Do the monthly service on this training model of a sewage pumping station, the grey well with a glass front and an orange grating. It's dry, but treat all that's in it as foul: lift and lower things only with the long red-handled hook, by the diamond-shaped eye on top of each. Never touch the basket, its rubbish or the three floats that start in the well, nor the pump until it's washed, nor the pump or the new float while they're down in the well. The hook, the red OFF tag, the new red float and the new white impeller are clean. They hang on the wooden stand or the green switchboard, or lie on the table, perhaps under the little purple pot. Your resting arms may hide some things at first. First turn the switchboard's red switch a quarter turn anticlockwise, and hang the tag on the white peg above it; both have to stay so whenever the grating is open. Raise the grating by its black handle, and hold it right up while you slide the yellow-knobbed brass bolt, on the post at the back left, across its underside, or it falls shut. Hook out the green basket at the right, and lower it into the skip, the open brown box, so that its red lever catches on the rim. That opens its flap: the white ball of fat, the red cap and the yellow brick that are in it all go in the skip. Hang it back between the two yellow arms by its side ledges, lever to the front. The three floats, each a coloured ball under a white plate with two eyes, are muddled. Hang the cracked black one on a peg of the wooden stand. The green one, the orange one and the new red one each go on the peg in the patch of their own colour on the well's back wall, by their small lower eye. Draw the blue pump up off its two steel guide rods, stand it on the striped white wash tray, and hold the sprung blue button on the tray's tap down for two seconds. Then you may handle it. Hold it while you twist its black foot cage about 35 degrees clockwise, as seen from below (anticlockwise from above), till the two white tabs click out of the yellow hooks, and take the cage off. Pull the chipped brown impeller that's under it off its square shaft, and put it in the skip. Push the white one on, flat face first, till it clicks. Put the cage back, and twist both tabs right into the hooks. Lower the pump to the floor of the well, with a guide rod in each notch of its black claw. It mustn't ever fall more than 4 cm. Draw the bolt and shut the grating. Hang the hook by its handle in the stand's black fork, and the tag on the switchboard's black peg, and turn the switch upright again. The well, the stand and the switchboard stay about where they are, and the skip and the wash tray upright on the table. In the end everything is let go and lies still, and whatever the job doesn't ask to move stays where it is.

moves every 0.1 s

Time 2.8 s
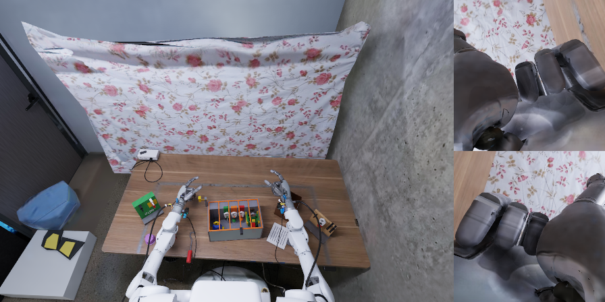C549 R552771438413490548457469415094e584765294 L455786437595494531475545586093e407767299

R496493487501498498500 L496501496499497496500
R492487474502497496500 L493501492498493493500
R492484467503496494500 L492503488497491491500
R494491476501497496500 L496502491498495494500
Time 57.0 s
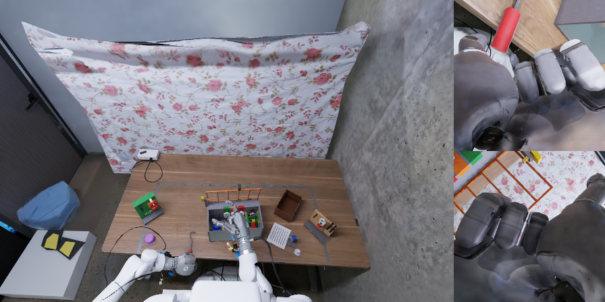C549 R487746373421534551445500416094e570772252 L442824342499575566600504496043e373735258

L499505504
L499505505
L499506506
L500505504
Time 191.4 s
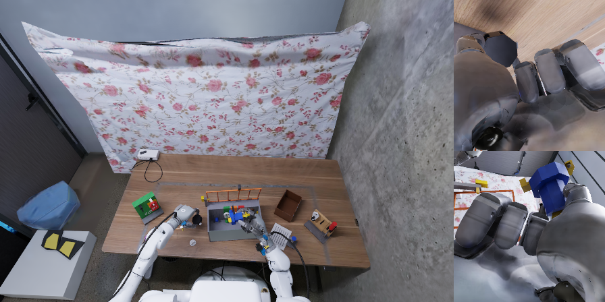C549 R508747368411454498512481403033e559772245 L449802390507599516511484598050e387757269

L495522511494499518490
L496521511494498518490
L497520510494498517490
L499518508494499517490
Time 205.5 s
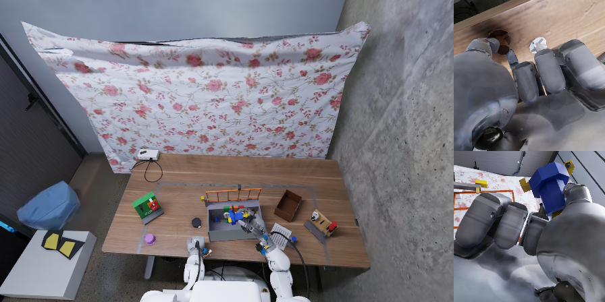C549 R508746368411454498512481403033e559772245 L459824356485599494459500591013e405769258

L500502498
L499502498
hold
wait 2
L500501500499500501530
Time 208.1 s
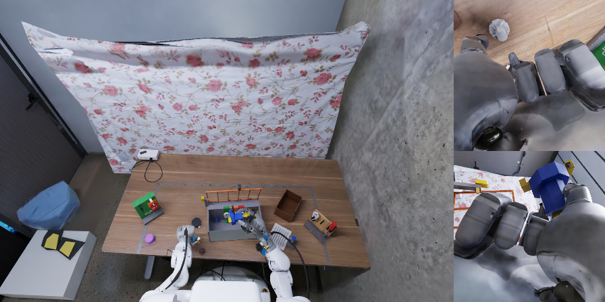C549 R508746368411454498512481403033e559772245 L446815367485599493461501592037e397765263

L492502506
L493501505
L495501503
L497500502
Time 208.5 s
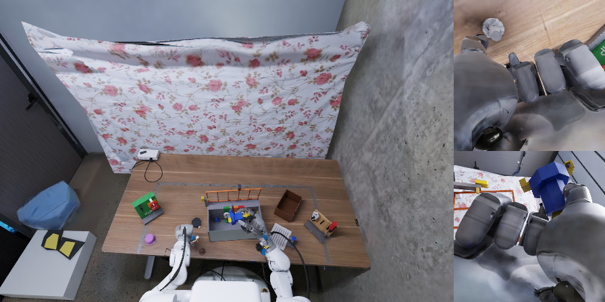C549 R508746368411454498512481403033e559772245 L444815368485599493460500592037e397765264

L498501501
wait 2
L500504500500492500500
L502507500500485500500
L508514498499485499500
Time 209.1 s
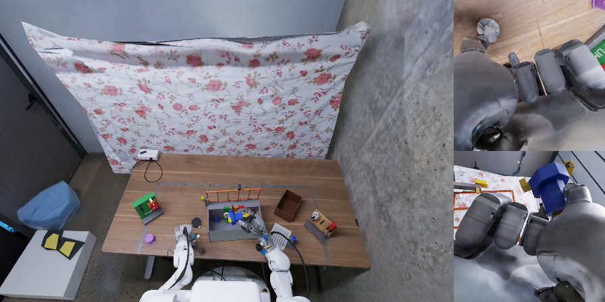C549 R508746368411454498512481403033e559772245 L443816369484598492449499586037e403769264

L509516498499489499500
L506514498499491499500
L504511499500495499500e519507493
L502509499e512503492
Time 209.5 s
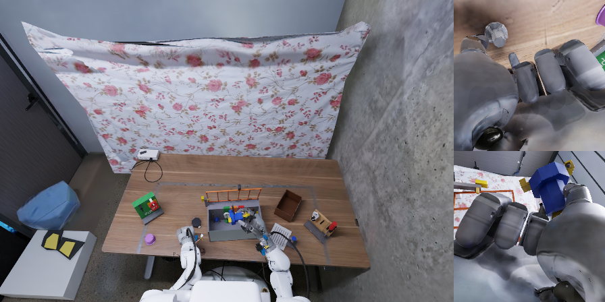C549 R508746368411454498512481403033e559772245 L445821369486599490440499580037e412773264

L500509498
L499509498
L500509499
L500506499
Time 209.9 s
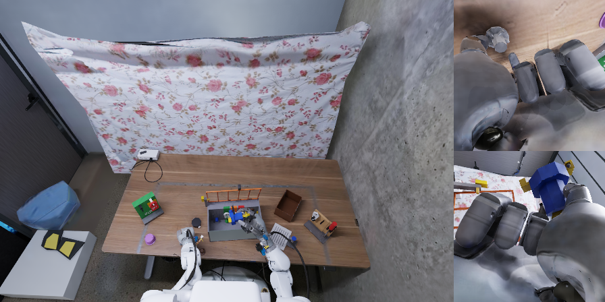C549 R508746368411454498512481403033e559772245 L444823369486599490440499580037e413773262

L501503499
L501501499
L501501499
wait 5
L501501499500501500461
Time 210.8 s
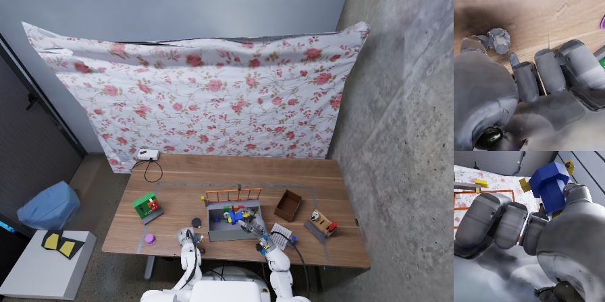C549 R508746368411454498512481403033e559772245 L444824368486599490440500580026e413773262

L501502498500502500461
L501501498499502500489
L501501498499501500489
L501501498499500499489
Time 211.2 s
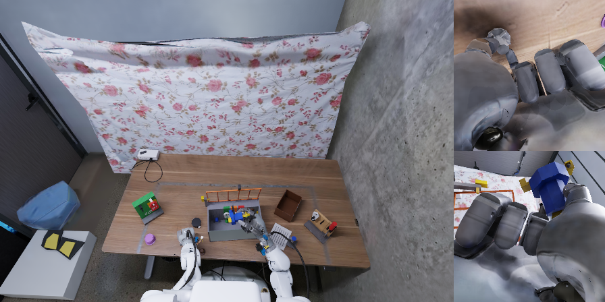C549 R508746368411454498512481403033e559772245 L444824368486599490441499581014e412773262

L500501499
L500501499
hold
L500486499
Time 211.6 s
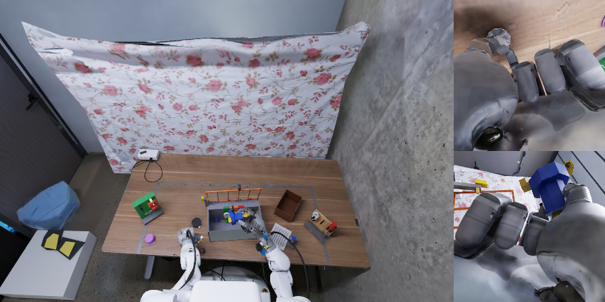C549 R508746368411454498512481403033e559772245 L445824368486599490441500581014e412773262

L501471499
L503461505506502493490
L505461508510503487490e485490484
L502465504510503485490e483487475
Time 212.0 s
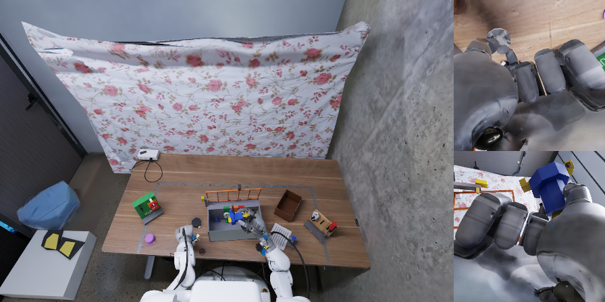C549 R508746368411454498512481403033e559772245 L448812368500600494445505583014e408770259

L503468502510502484490
L501468502510501484490
L501469501510502484490
L500470500510501484490
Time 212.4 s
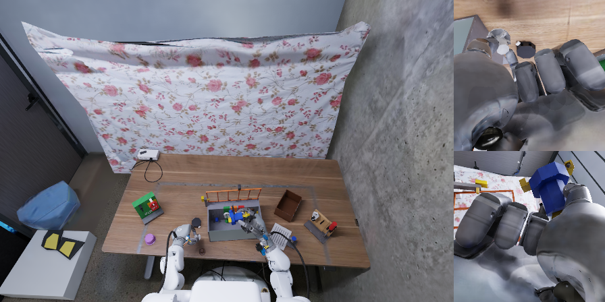C549 R508746368411454498512481403033e559772245 L453802367526596504451510586014e403764247

L499471499509500485490
L500472499509500484490
L501471499509501484490
L500473498508500484490
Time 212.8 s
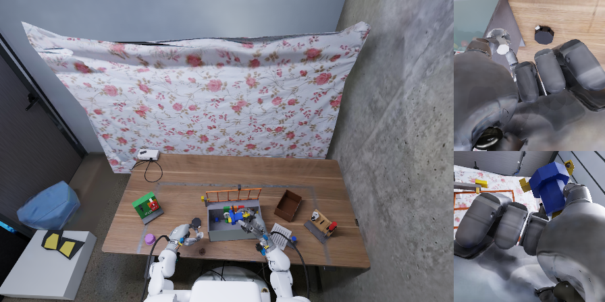C549 R508746368411454498512481403033e559772245 L457791365550586512456513589014e406760235

L501473499508500484490
L503475498507500484490
L504476498506500484490
L507476499506501483490
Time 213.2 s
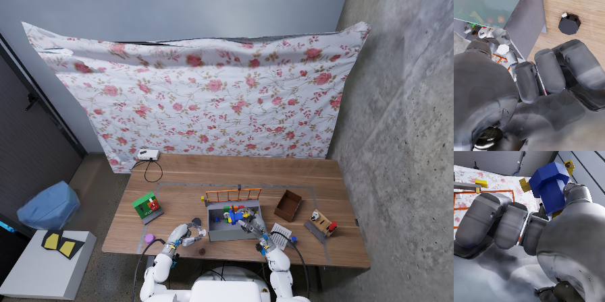C549 R508746368411454498512481403033e559772245 L461780364571569517463517591014e412758228

L508476499506501483490
L509477500506501483490
L512476500506501482490
L514476501506501482490
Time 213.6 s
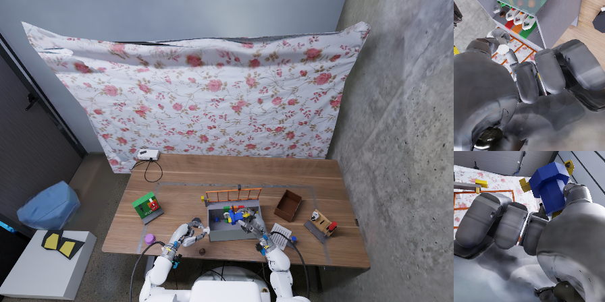C549 R508746368411454498512481403033e559772245 L467770363586547518470519593014e418759226

L516475501506502482490e508506504
L518474502505503482490e507507507
L520474503505503483490
L522472504506503482490
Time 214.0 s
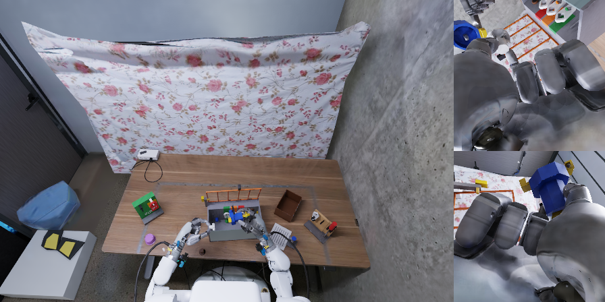C549 R508746368411454498512481403033e559772245 L474761362595525517478520595014e421761227

L523471505506503481490
L526475506504503484490
L530477507504503487490
L519485505503502492490
